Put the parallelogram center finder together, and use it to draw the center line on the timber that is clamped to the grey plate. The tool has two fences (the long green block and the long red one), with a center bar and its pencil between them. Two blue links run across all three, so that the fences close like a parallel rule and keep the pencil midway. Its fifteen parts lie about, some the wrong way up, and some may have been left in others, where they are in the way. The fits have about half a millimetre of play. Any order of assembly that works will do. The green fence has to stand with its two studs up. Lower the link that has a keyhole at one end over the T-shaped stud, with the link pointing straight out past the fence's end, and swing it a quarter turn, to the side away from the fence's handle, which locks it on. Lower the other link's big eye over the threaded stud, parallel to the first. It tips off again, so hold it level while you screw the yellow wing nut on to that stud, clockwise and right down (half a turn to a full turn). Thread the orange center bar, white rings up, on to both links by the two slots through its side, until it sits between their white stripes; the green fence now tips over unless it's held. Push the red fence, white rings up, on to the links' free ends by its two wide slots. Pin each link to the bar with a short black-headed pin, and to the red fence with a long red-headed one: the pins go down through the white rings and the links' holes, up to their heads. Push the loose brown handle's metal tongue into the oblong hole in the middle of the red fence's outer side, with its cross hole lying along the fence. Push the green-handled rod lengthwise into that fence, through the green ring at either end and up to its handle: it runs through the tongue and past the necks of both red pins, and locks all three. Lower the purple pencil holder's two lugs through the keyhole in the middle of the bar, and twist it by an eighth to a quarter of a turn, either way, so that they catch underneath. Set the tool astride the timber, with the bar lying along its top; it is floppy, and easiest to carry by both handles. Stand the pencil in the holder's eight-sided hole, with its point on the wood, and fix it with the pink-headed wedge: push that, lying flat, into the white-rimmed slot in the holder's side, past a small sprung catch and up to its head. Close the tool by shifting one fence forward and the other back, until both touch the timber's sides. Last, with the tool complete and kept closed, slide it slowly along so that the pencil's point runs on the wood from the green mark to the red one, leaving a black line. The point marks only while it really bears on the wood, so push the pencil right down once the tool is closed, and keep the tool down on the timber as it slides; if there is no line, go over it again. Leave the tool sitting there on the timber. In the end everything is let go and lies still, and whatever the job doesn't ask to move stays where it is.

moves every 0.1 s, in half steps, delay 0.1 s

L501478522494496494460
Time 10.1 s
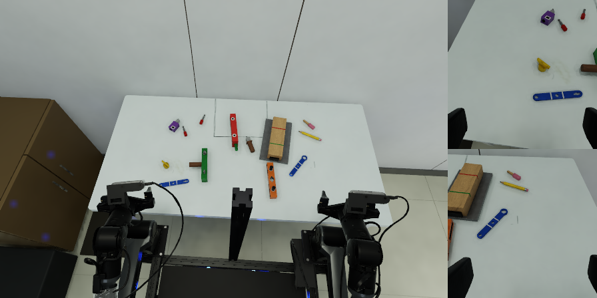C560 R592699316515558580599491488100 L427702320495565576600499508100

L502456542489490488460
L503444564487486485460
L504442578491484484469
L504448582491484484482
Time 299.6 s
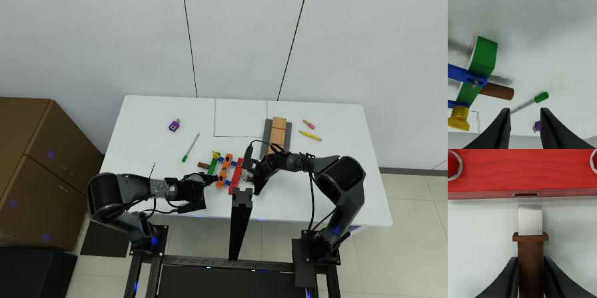C560 R530751349477597508530500595020 L473733346488582556402499480025

R498500494
R498498496
R498498496
hold
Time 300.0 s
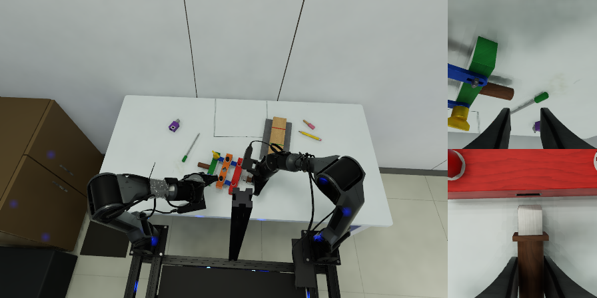C560 R530751349477597507530501595020 L473733346488582556402499480025

hold
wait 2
R496500502
R494502502
R490502502
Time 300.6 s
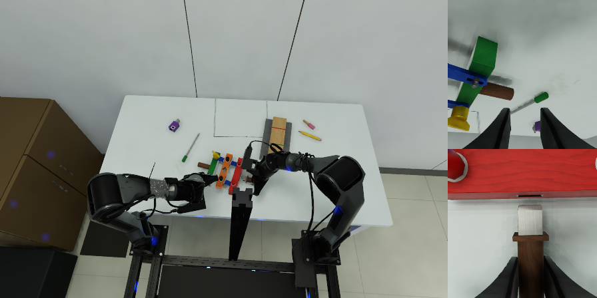C560 R530751349477597506530501596020 L473733346488582556402499480025

R486502503
R484500505
R484500507
R484498507
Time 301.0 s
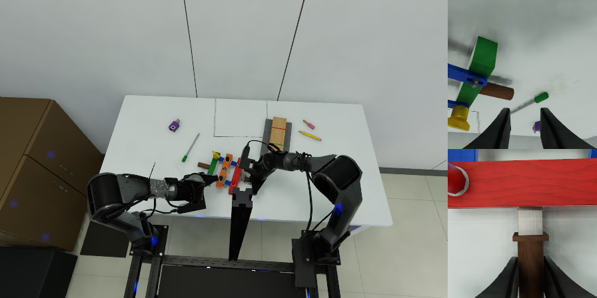C560 R528751349477597506529501596020 L473733346488582556402499480025

R482496507502500502490
R482496507
R480496509
R478496509
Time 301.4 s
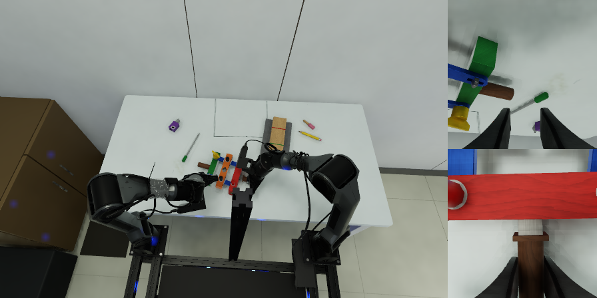C560 R526752350477597506530501596020 L473733346488582556402499480025

R478494509
R484494507
R490496506
R494496504
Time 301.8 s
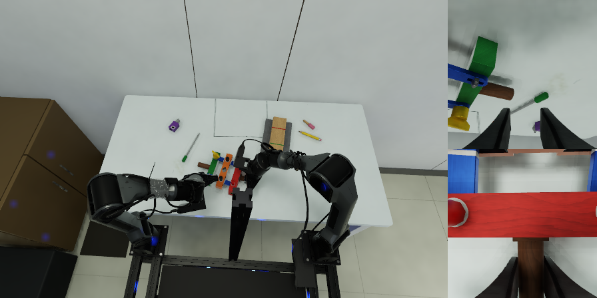C560 R523752351478597506529501596020 L473733346488582556402499480025

R494494504
R494496504
R494496504
R496496504
R496496504
R496496504
R496496504
R498496504
R498496504
R498496504
R498498502
R498498502
R498498502
R498498502
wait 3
L500502502500486494500
L498502502499472486500
L496502506497460480500
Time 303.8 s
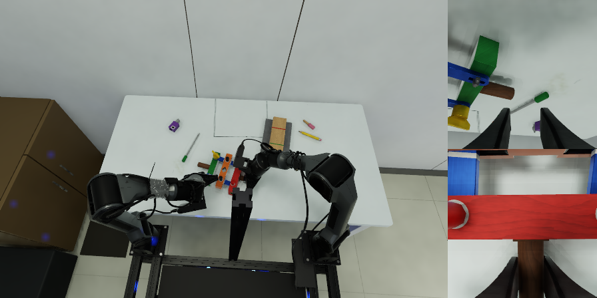C560 R523752351477597506529501596020 L473732347489582556402501478025

L492506508495456478500
L493508512495454478500
L493510516495454478500
L495512520495454478500
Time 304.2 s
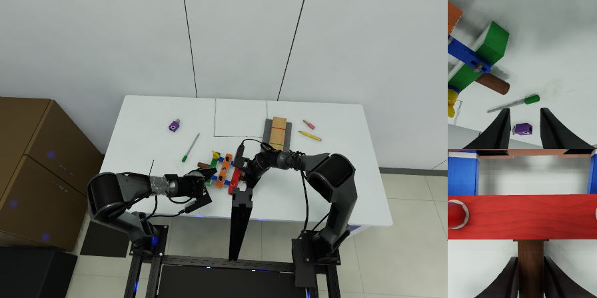C560 R523752351477597506529501596020 L472732348486584553411512457025

L495512524495456476500
L497514526495456474500
L499514530495458474500
L502514532495458474500
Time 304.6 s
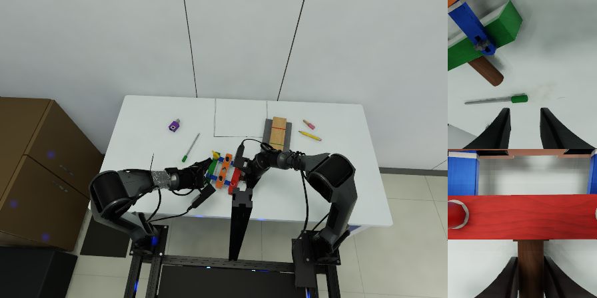C560 R523752351477597506529501596020 L470733353483586548426521436025

L500514534497456474500
L500514538497456474500
L500514540497456474500
L500514542497456472500
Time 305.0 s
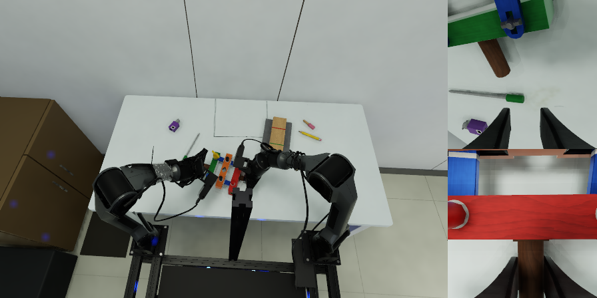C560 R523752351477597506529501596020 L468734358483589543446528420025

L500514542497456472500
L500514544497456472500
L498514546497458472500
L498512546497458472500
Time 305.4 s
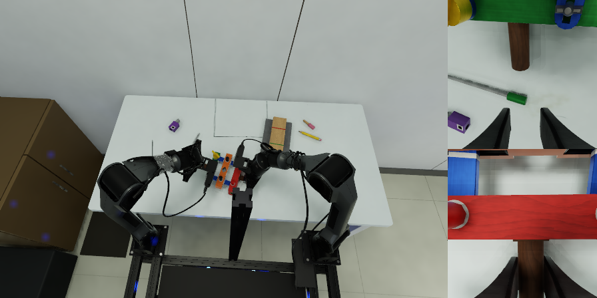C560 R523752351477597506529501596020 L467736365485591538471532410025

L498512548497456472500
L500512548499456474500
L500512548499456474500
L498512548499456472500
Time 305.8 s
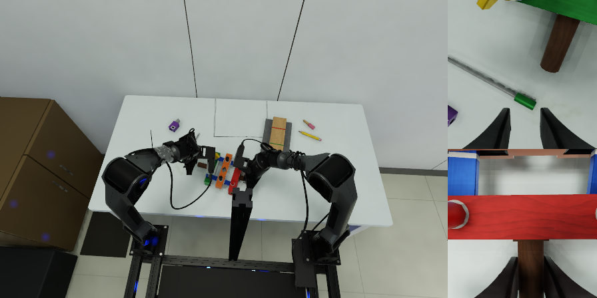C560 R523752351477597506529501596020 L466737372488594533497533406025

L498512548499456472500
L498512548499456472500
L498512548499454472500
L498510546499454472500
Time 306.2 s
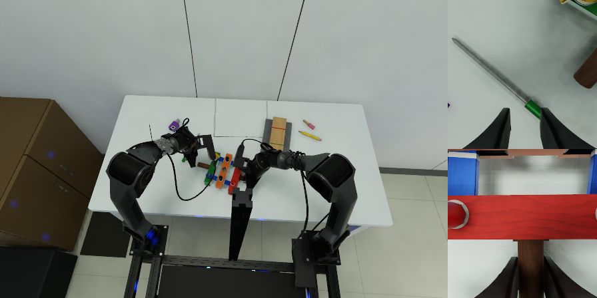C560 R523752351477597506529501596020 L464739379493595529524530408025

L498510544499454472500
L500508544501456474500
L500508542501456474500
L501506530501468480500
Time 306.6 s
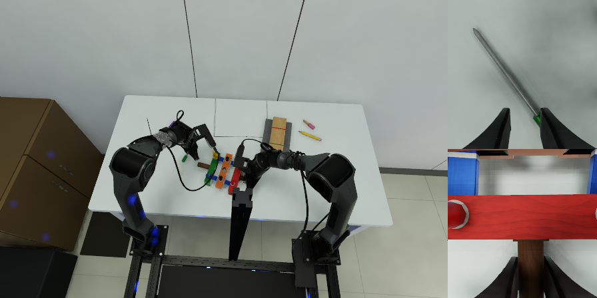C560 R523752351477597506529501596020 L463740385498596527548525416025

L499506528501468480500
L499506528501468480500
L501504526501470482500
L501504526501470482500
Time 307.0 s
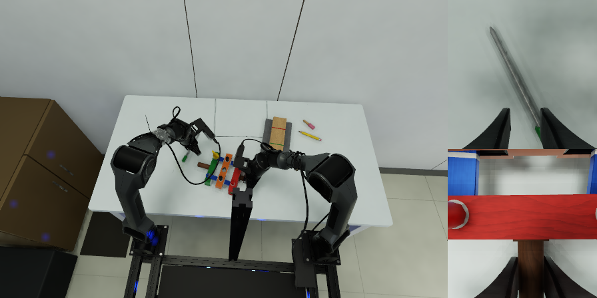C560 R523752351477597506529501596020 L463741388502597526564519425025

L501504526501468480500
L499504524501470482500
L499504524501464480500
L499502524501460478500
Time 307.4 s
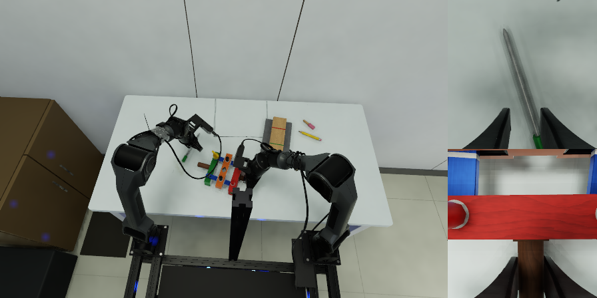C560 R523752351477597506529501596020 L463742391505597526576513436025

L499502522501456474500
L501502518501454474500
L501502516503468480500
L501504512503480488500
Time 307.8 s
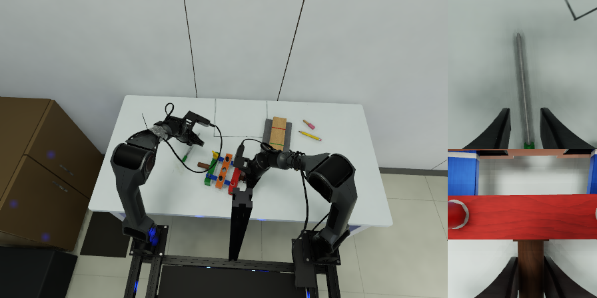C560 R523752351477597506529501596020 L463742392511596527588503453025

L498504508502490494500
L496506504502494496500
L496506502
L496506504
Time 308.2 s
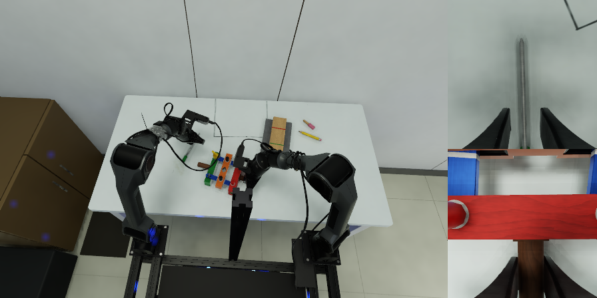C560 R523752351477597506529501596020 L463741393512595528590501457025

L498506502
L498504502
hold
hold
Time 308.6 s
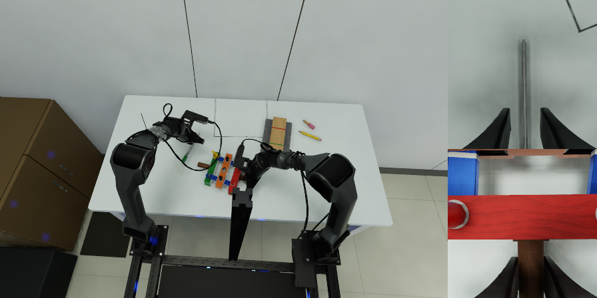C560 R523752351477597506529501596020 L463742393513595529591500459025

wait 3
L504518506
R500502498 L509536512
L508532510
L509528512
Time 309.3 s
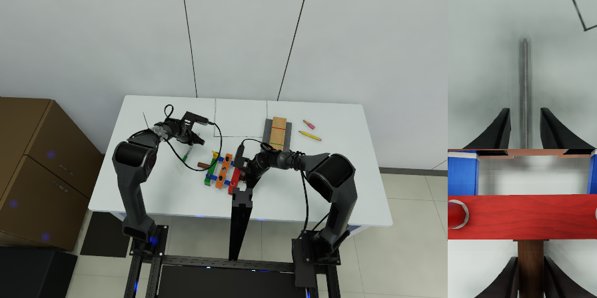C560 R523752351477597506529501596020 L463746394513595528591500459025

L509524512500500500500
L511522512
L511516514
L511510515
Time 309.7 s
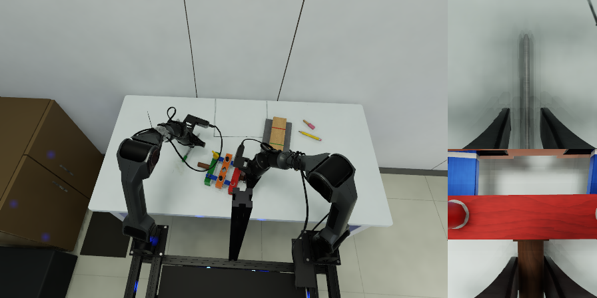C560 R523752351477597506529501596020 L463751395512596526591500459025

L511506515
L511508514
L511508514
L511502512
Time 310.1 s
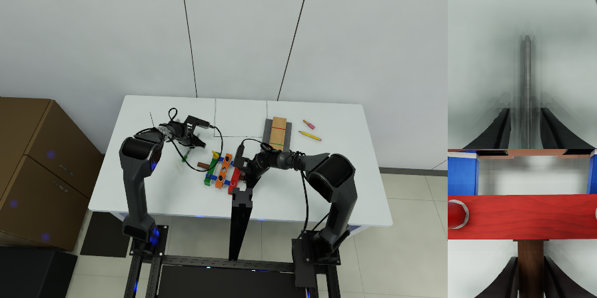C560 R523752351477597507529500596020 L464754396512596526591500460025

L511500512
L513500511
L511498512
L510496510
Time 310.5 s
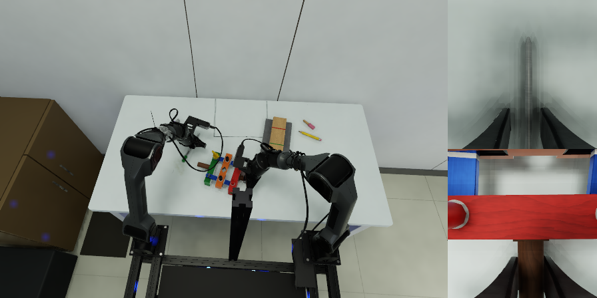C560 R523752351477597507529500596020 L464756396512596527591500460025

L510496508
L508496506
L508496506
L508496506502500500493
L508496504502500500493
L506498502
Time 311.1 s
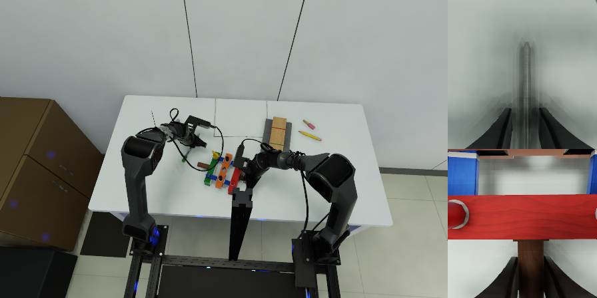C560 R523752351477597507529500596020 L465756397512595527592500460021

L502498502
L498498504
hold
L498498502500500500481
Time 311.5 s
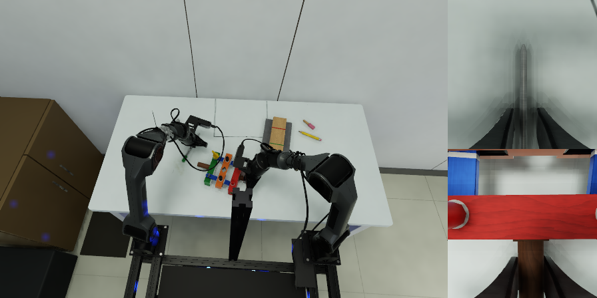C560 R523752351477597507529500596020 L465755397513595528592500460019

L498500500500500500481
L498500500500500500494
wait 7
L500476500
L500452498
L505422484508492492496
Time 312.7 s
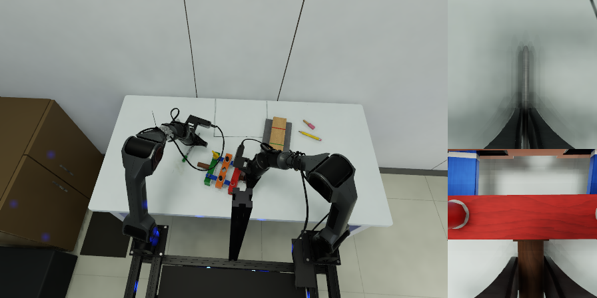C560 R523752351477597507529500596020 L465754397513595528592500460005

L511404469515484483496
L521406439517478475496
L534418416517478471496
L540438410513484471496
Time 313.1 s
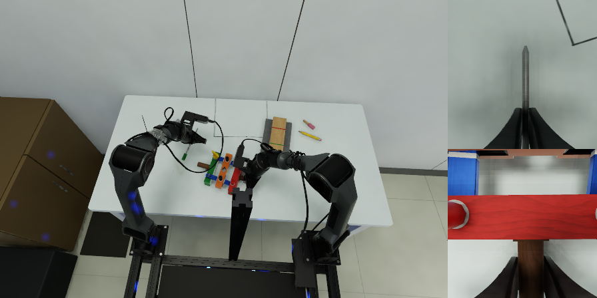C560 R523752351477597507529500596020 L466740392517591537594496466005

L538454414511488473496
L534464422507490476496
L534472422505492476496
L536478420505494476496
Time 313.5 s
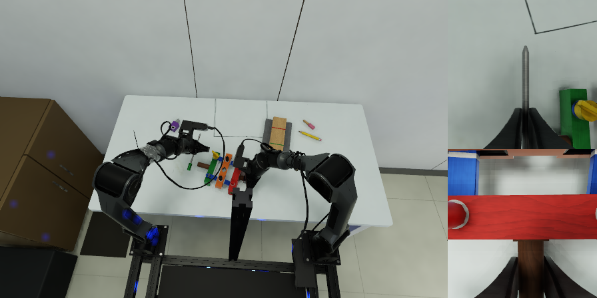C560 R523752351477597507529500596020 L472732378526586544595486471005

L534482420503496478496
L534486420503498478496
L534490418501500478496
L534494418501502478496
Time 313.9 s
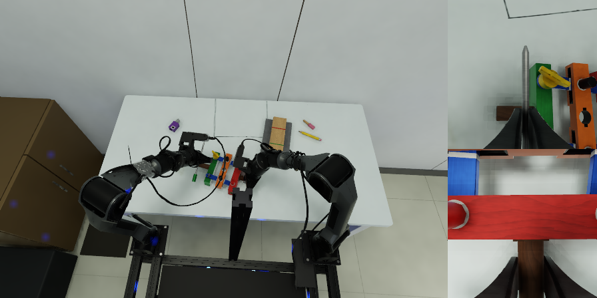C560 R523752351477597507529500596020 L477729365535582546593476471005

L534500418497504478496
L534504418495504478496
L534506418495506480496
L534510418493508482496
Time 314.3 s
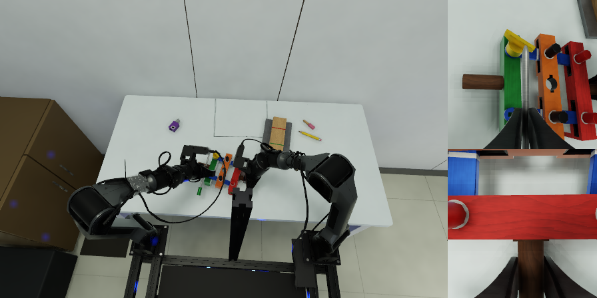C560 R523752351477597507529500596020 L483730351545578544589467468005

L534514418489508485496
L532518420489508485496
L532524422487508487496
L530528422485510489496
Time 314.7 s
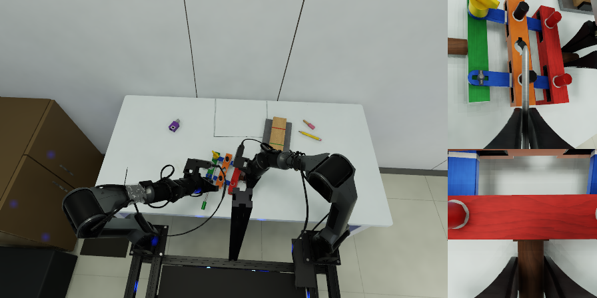C560 R523752351477597507529500596020 L488732338553576537584459464005

L530530424484510491496
L530540426480508497496
L530546426480510501496
L529548431480510503496
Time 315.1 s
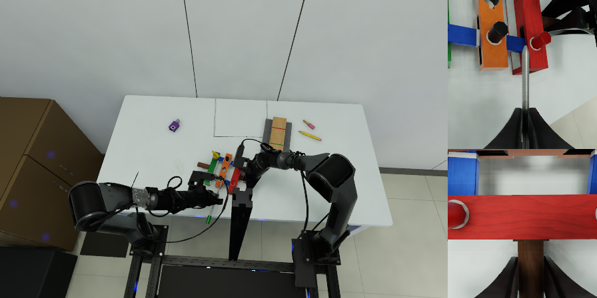C560 R523752351477597507529500596020 L494737326558577527580452464005

L527550441482504503496
L524548453484500505496
L520544463488498505496
L517532475490496502496
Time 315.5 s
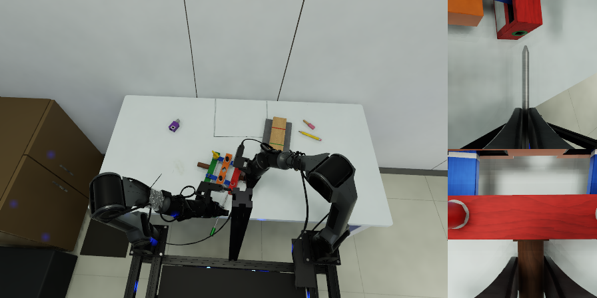C560 R523752351477597507529500596020 L498745317557581518580452464005

L518522493492492498496
L518518503492488498496
L518516507494488498496
L516514509496490498495
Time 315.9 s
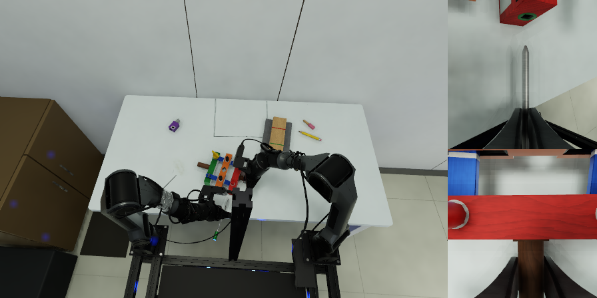C560 R523752351477597507529500596020 L500750315555582516582451471005

L513508511498492498495
L511502515498494498495
L509500518
L507500514
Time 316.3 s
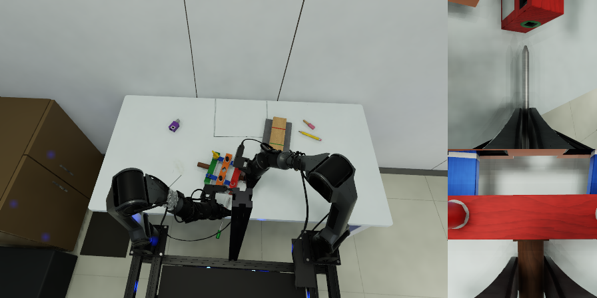C560 R523752351477597507529500596020 L502751317555582518583451474005

L504500506
hold
hold
hold
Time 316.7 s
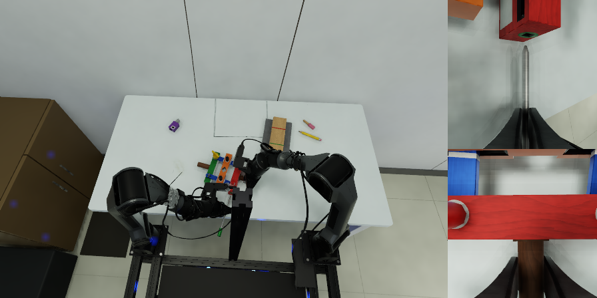C560 R523752351477597507529500596020 L502751319555581518583450474005

hold
hold
L498504498
L498504500
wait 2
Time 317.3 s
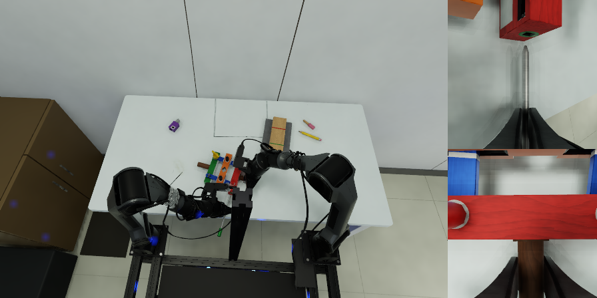C560 R523752351477597507529500596020 L502751319555582518583450474005

hold
hold
L502496504500502500495
L504494510500504500495
L504494510
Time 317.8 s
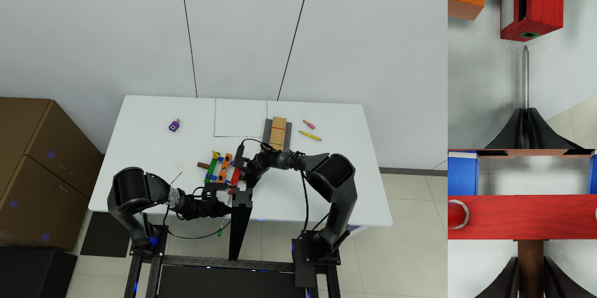C560 R523752351477597507529500596020 L502751319554582517583450474005

L502494506
L500496502
hold
L502496500
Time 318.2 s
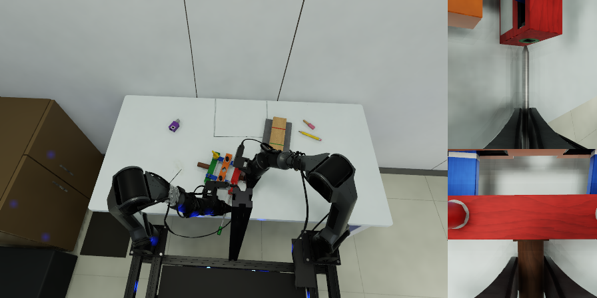C560 R523752351477597507529500596020 L503751320554582516583451474005

L502496500
L502496500
L502496500
hold
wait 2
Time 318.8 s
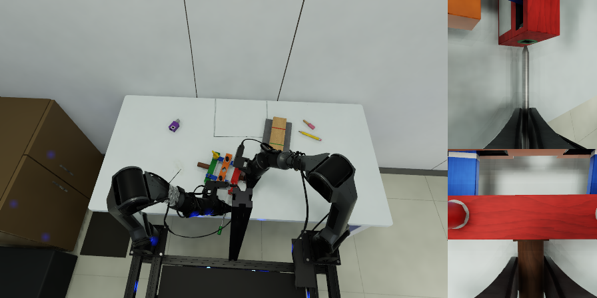C560 R523752351477597507529500596020 L503751320555582517583450473005

hold
L502500502500500500508
L504500504
L506500510
L505500516
L503502514
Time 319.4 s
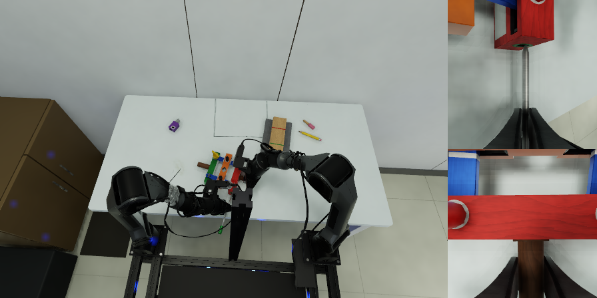C560 R523752351477597507529500596020 L504750321555582517582450473005

L503504514
L507502516
L507502514
L507500516
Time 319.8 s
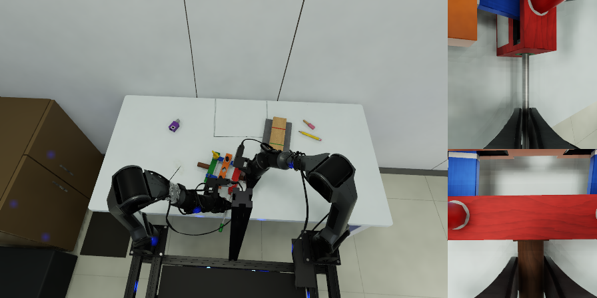C560 R523752351477597507529500596020 L504750323555582516583450474006

L507500518
L507500516
L509500518
L509500520
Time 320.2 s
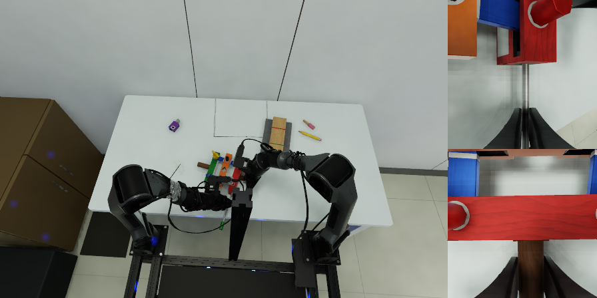C560 R523751351477597507529500596020 L505750325554582516583450474006

L509500516
L509500516
L509500518502500498500
L507500518
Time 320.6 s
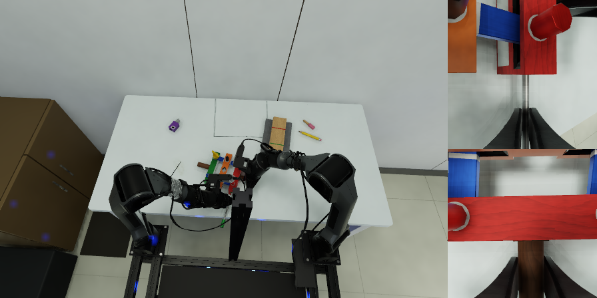C560 R523751351477597507529500596020 L505750327554582516583451474006

L509500518
L509500520
L509500516
L507500512
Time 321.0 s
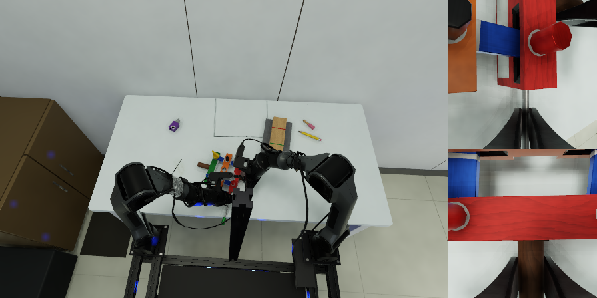C560 R523751351477597507529500596020 L506750329554582517583451473006

L506500506
L504500506
L504500506
L504500504
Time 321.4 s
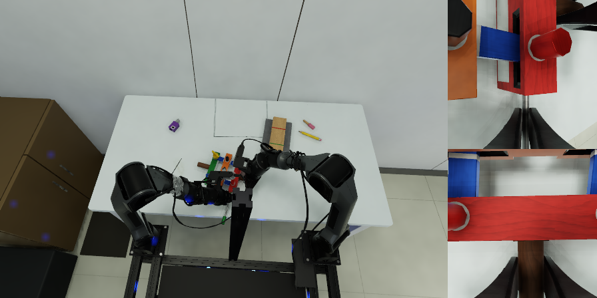C560 R523751351477597507529500596020 L506750330554582517583451473006

L504500504
L504500502
hold
hold
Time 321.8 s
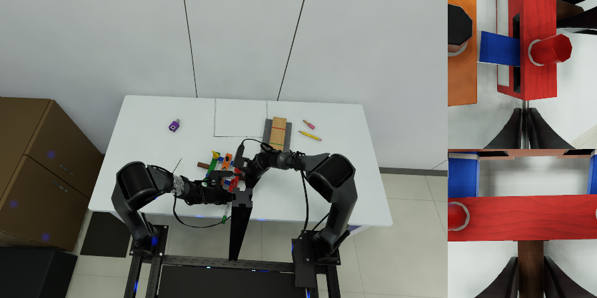C560 R523751351477597507529500596020 L506750330555582517583450474006

hold
L502500500500500498516
L502500500500500498516
L500500500500500500509
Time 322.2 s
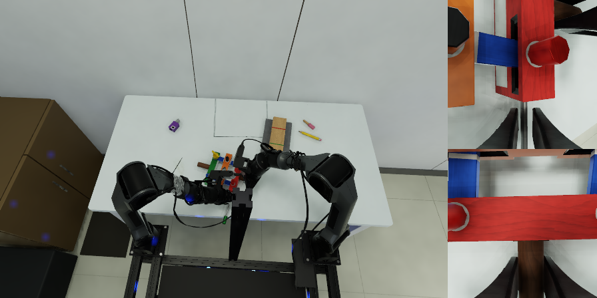C560 R523752351477597507529500596020 L507750330556581517582449473016

L496504498
L494504498
L494504498
L486494497
L478484493
L471468487498494496500
